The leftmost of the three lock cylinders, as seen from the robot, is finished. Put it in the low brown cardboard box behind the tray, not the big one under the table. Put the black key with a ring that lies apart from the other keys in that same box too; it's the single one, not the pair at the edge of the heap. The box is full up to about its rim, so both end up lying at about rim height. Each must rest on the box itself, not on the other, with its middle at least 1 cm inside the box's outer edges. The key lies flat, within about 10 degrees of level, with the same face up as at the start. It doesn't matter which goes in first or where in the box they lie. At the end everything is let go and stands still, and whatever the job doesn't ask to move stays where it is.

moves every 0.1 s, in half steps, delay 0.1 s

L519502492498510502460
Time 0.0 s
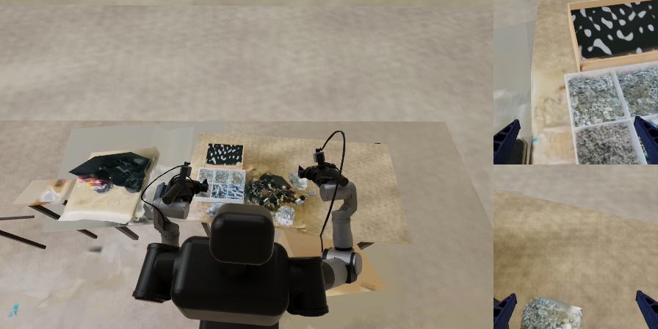C561 R580781410480557580597498525103e595760295 L445786391514559579599499483103e431780285

L537502484496518504460
L552502478497526506460e447488508
L562500475497532506465e433484513
L564504473495534507478
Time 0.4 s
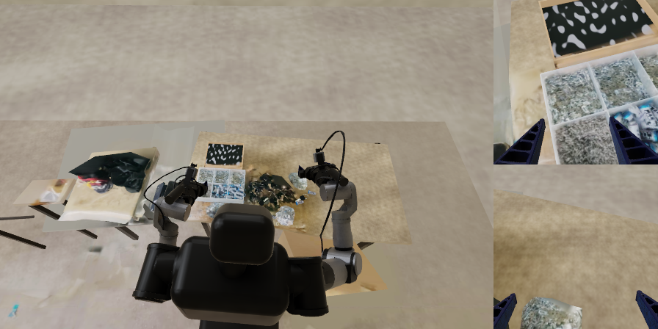C561 R580781410480557580597498525103e595760295 L454786388524562575595500469052e427779286

L564504475495532507491
L562502475495532509500
L564502473495534507500e470484535
L564502475495532507500e470482537
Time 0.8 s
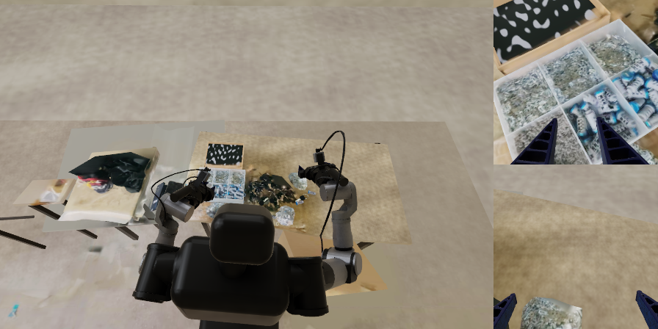C561 R580781410480557580597498525103e595760295 L467787382538566564585503447037e421777291

L562504475495532509500
L564502475495534507500
L562502475495532507500
L562504475495532507500
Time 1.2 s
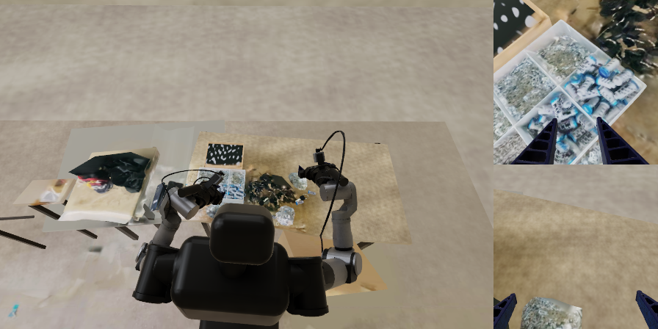C561 R580781410480557580597498525103e595760295 L480788376549571551570504428037e418774299

L564504473495534507500e497480549
L562504475495532507500e496476553
L562504475497532508500
L564504475497532508500
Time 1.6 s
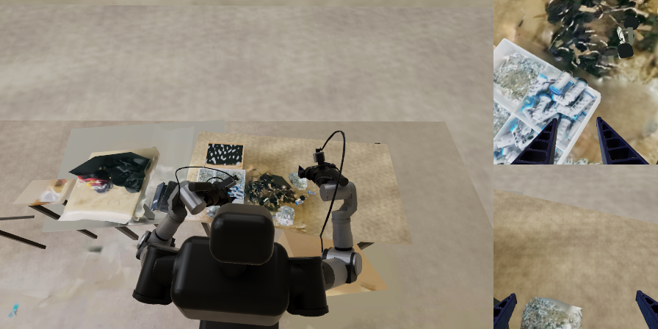C561 R580781410480557580597498525103e595760295 L495789370556575534548504412037e420770310

L564504473495532507500
L564506473495532507500e518472552
L564508475495532507500e516468555
L558512478495532507500
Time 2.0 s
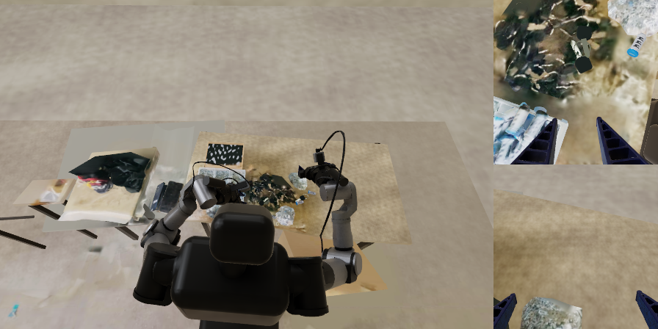C561 R580781410480557580597498525103e595760295 L508790364559579517526502404037e425766319

L560514476495534507500
L562516473495532507500
L558518476495530507500
L535512486496518504500e516472533
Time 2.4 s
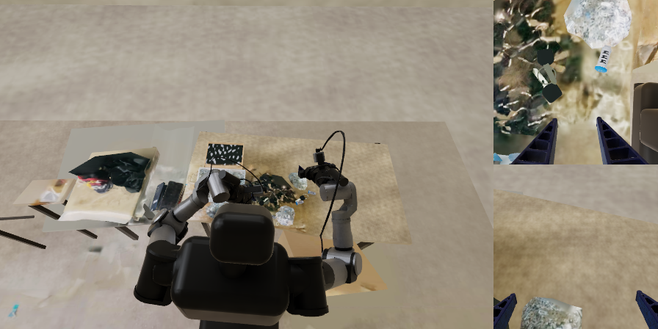C561 R580781410480557580597498525103e595760295 L519793359558582503506499400037e432762326

L529512489496516504500e509470529
L527516491499518506500
L531512487498516504500
L523510489498512502500
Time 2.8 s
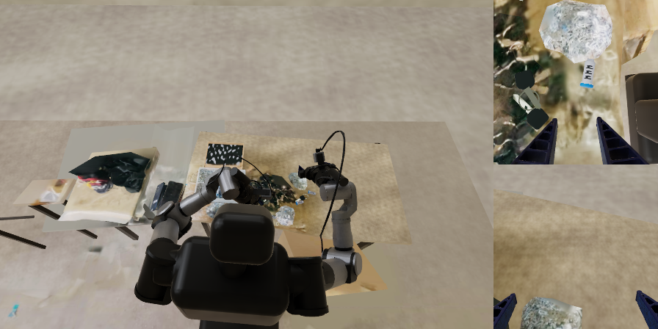C561 R580781410480557580597498525103e595760295 L526796357555583494493497400037e436757331

L519508492498512502500e512482517
L515508494498510502500e508480517
L510506499500506502500
L508506497498506502500
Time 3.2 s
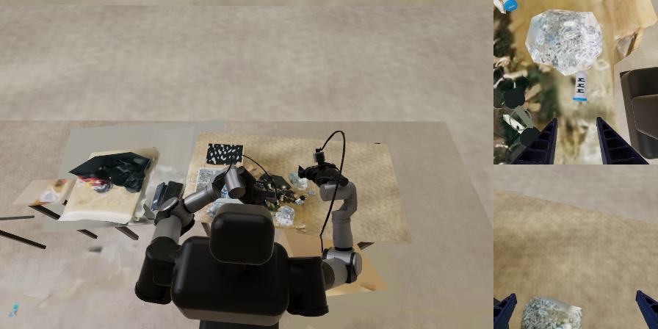C561 R580781410480557580597498525103e595760295 L529798355553584488486495401037e440755334

L512504495498506500500
L512504497500506500500
L512504495500506500500e503484512
L508502495e499482512
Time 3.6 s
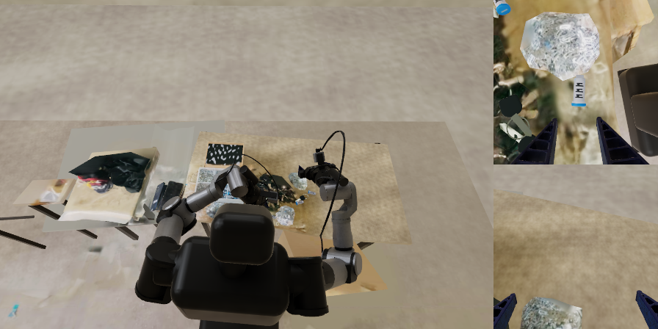C561 R580781410480557580597498525103e595760295 L532798354552584485482494402037e441754335

L498504502
hold
hold
hold
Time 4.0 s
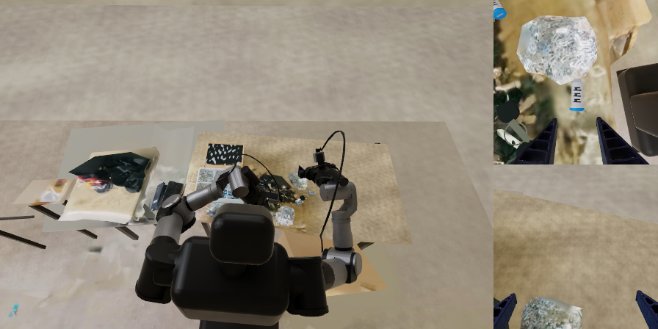C561 R580781410480557580597498525103e595760295 L532799354552584485481494402037e441752336

L508510499500504502500
L517520494500506500500
L525532489500508500500
L523540491500508500500
L517536492
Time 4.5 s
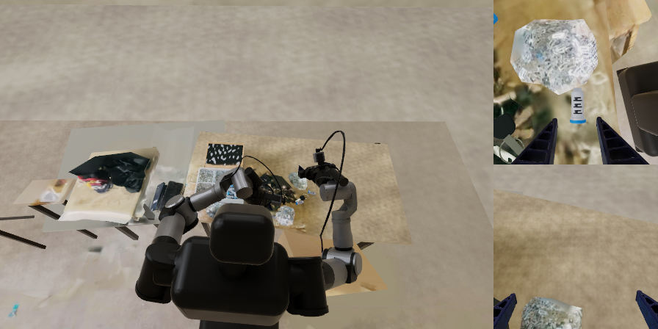C561 R580781410480557580597498525103e595760295 L536805353551584483476495403037e444753336

L512528495e502494504
L508522495e499492506
L502520500
L500512500500500500464
